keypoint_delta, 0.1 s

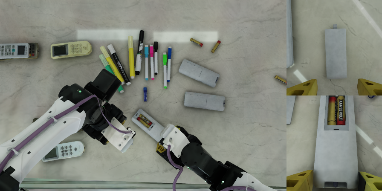R 57 833 35, -58 67 47, 63 0 77, 44. L -94 807 60, 27 94 -22, -62 0 -78, 40. Camera 847, -1 98 20, 100 1 0

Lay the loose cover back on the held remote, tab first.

R500500500506500508493500492 L507513496491506515484505509
